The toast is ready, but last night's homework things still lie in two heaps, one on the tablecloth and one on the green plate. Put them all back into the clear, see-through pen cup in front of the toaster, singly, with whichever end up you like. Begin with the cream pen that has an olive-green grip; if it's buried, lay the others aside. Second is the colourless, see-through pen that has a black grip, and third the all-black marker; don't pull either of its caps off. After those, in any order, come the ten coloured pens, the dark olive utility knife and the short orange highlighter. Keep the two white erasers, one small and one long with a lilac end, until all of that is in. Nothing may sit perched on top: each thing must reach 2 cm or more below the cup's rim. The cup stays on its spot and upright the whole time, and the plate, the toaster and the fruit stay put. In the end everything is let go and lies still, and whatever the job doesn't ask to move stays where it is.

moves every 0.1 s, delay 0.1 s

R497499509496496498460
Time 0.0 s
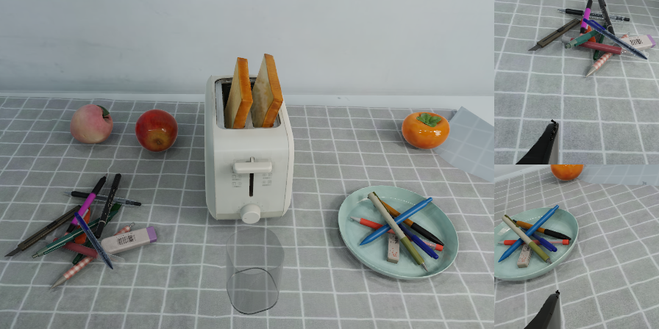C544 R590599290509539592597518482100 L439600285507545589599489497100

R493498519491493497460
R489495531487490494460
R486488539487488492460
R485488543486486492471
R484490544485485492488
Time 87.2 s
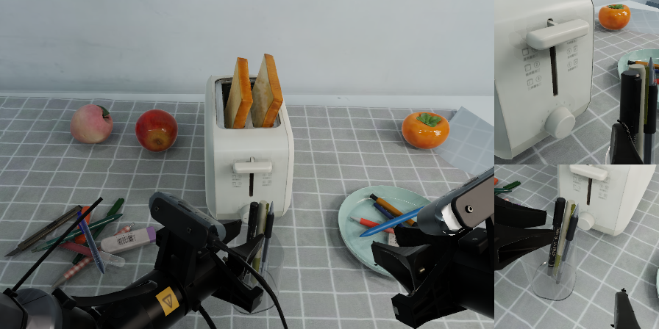C544 R539583310454555570583498556027 L505600328560525576579496439028

L479470482489500512500
L477487486487499516500
L478502491485498519500
L480509496485499520500
L480509498486499520500
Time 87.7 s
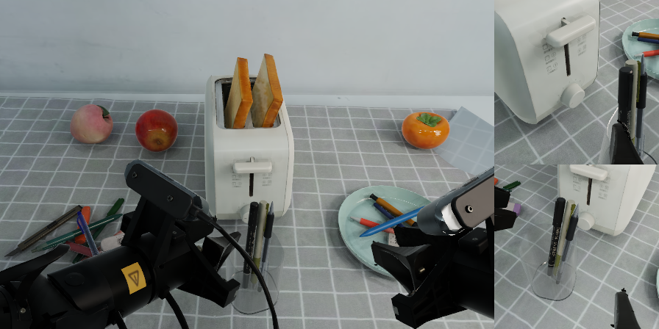C544 R539583310454555570583498556027 L497594322553547571580501439028

L480509499486499519500
L480508498486500519500
L480507498485500519500
L480507498485500519500
L480508497484500518500
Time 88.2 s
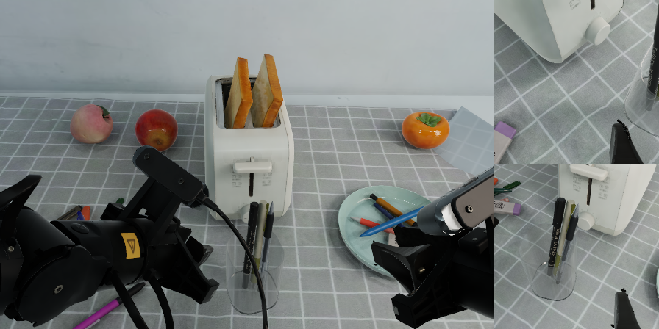C544 R539583310454555570583498556027 L489598321536573558578510439028

L479510497483500519500
L478512497482501519500
L478511496482502518500
L478511496481503517500
L479511496481503517500
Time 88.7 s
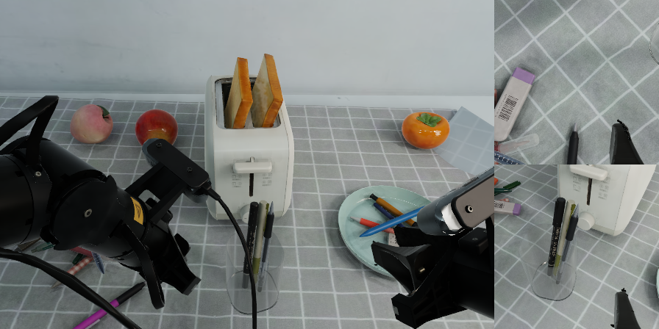C544 R539583310454555570583498556027 L480603320517591539575514435028

L479511495480502516500
L480510494480502514500
L485506496485501510500
L487504496487502508500
L489504496488501507500
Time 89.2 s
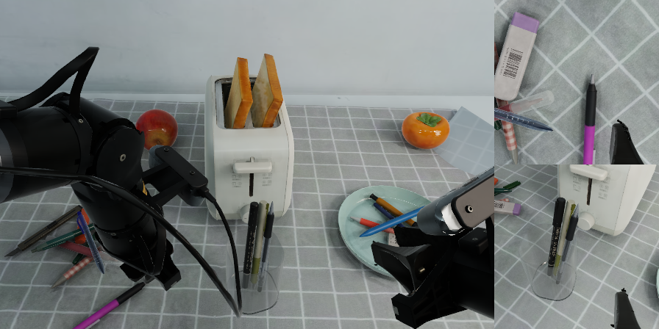C544 R539583310454555570583498556027 L473607319499599515571511430028

L489504496488501507500
L491503496489501506500
L492502497490501505500
L492502497490501505500
L491502497489501505500
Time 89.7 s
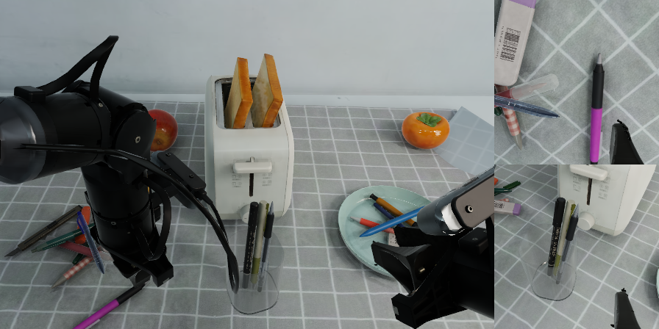C544 R539583310454555570583498556027 L469609318492600502569507428028

L492502496490501504500
L495500497493501503500
L498499497496500501500
L499497498
L499497498
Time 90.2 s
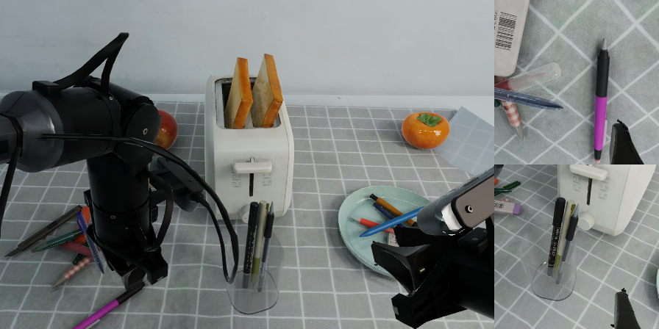C544 R539583310454555570583498556027 L467610318488599494568504427028

L500497498
L500497498
L500498499
hold
hold
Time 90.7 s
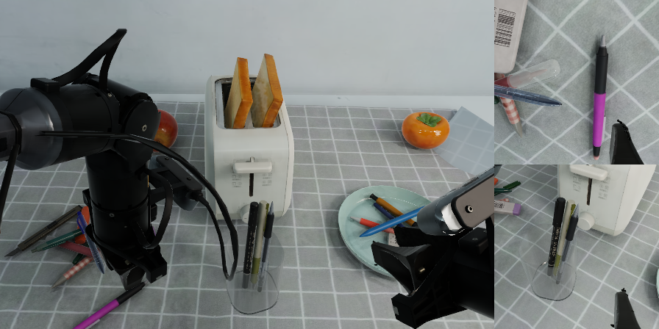C544 R539583310454555570583498556027 L467610318488599493568503427028

hold
hold
L499508505499500500496
L498515511
L497525516499499499500
L498529518499498498500
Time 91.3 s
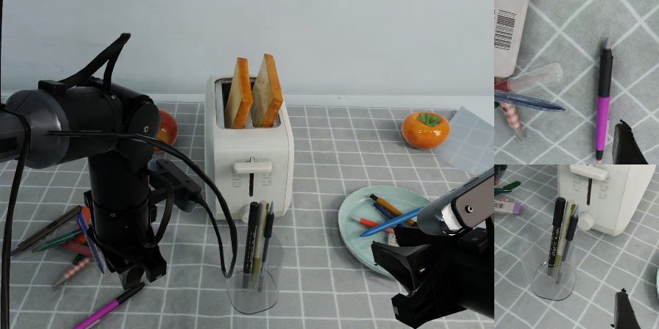C544 R539583310454555570583498556027 L466613319487599490569502427025

L499523516
L500521511
L501518507
L501518505
L500517502
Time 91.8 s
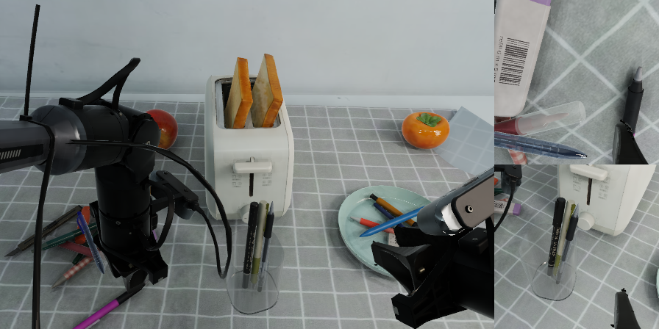C544 R539583310454555570583498556027 L465621323489599488570500428025

L499515500
L499513499
L499513499
L499512499
L499512499
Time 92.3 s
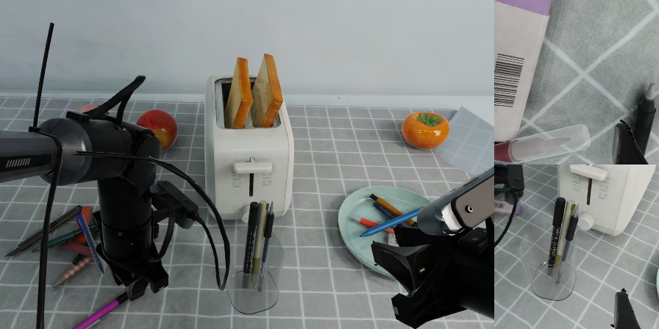C544 R539583310454555570583498556027 L465626323489599489570500428025

L499512499
L499509499
L499506499
L499504500
L499503500
